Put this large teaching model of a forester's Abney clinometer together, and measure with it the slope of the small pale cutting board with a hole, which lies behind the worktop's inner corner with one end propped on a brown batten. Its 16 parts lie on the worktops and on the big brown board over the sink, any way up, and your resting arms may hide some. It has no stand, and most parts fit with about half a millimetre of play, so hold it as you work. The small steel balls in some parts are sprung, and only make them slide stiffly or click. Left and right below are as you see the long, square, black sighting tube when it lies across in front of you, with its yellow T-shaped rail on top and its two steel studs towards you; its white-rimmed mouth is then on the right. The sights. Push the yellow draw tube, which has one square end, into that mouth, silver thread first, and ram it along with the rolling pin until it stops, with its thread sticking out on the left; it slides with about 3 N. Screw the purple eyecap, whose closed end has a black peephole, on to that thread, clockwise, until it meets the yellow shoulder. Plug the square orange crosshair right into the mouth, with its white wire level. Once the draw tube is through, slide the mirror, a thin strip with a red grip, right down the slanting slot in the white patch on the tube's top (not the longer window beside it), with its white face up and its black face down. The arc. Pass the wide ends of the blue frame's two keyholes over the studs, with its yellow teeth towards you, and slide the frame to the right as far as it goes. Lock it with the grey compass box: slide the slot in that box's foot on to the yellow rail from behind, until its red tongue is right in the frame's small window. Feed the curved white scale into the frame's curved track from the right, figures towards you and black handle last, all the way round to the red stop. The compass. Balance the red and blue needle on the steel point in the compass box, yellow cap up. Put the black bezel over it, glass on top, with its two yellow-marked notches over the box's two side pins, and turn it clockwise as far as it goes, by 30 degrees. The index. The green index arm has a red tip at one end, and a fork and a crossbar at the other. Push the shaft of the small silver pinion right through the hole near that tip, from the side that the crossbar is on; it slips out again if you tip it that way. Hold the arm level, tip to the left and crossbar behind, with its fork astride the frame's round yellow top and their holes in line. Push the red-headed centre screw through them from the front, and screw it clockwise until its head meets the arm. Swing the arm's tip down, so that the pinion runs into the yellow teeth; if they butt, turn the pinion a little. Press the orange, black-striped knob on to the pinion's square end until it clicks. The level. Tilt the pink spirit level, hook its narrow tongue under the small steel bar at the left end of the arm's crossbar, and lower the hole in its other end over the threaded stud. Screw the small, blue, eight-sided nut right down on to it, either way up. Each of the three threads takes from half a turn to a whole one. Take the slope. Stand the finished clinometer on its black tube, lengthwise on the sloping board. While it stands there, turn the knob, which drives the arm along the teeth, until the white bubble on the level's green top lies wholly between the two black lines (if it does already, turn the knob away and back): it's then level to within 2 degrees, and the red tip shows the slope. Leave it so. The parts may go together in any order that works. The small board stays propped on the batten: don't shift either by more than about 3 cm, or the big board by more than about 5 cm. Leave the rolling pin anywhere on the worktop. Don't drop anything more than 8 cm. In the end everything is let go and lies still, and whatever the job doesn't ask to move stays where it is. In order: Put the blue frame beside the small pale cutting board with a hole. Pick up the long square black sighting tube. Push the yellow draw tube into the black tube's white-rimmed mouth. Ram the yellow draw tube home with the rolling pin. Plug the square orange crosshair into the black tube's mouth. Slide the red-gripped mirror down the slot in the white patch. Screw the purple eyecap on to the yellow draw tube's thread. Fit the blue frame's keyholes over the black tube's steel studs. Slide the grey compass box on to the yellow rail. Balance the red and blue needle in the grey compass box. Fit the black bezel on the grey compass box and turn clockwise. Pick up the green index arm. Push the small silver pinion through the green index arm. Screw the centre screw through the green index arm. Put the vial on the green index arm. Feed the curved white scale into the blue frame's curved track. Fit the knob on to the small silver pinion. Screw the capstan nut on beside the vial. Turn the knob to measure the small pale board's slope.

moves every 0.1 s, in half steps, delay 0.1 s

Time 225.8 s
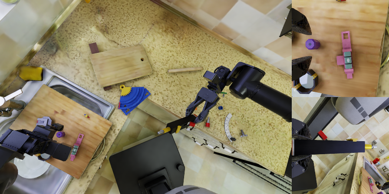C576 R573667254447534422448560561032e652603245 L424688240500600501462501407049e421590161

L504516501
L503514502
L502512501
L503506502499498502460
